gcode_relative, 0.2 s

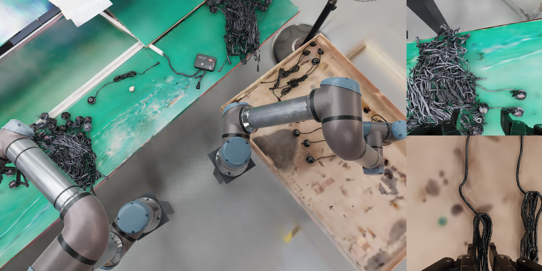R -273 -837 64, 0 0 -100, 94 -33 0, 22. L 408 519 396, -1 0 -100, 0 100 0, 56. Camera -97 -16 1508, 19 -12 -97, -53 -85 0

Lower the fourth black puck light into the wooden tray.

T1 G91 G1 X0.6 Y0.1 Z0.3 A0.0 B0.0 C0.0 S0.0
T2 G91 G1 X0.0 Y0.0 Z0.0 A0.0 B0.0 C0.0 S55.8
